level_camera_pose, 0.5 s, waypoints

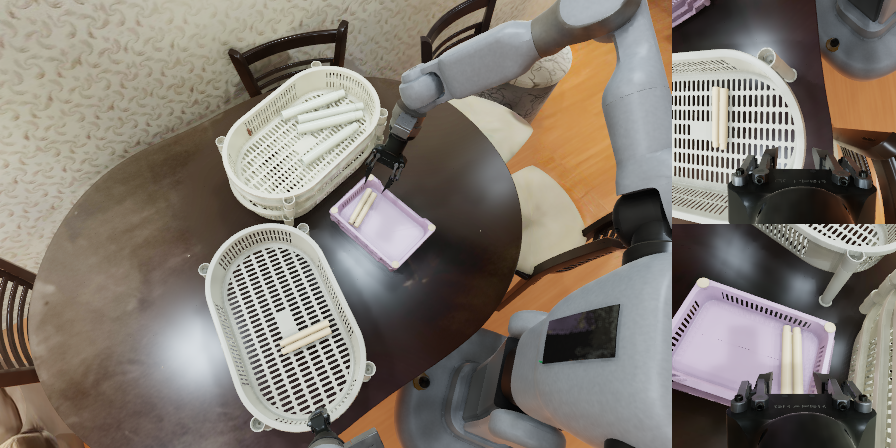R 104 959 568, -31 89 -33, -88 -13 46, 49. L -20 912 -8, -4 96 27, 41 26 -87, 43. Camera 1107, 0 90 43, 100 0 0
R526740392469589467412487546049 L495728248496596527541526413043

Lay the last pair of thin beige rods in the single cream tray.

R520755387471589466412490547050
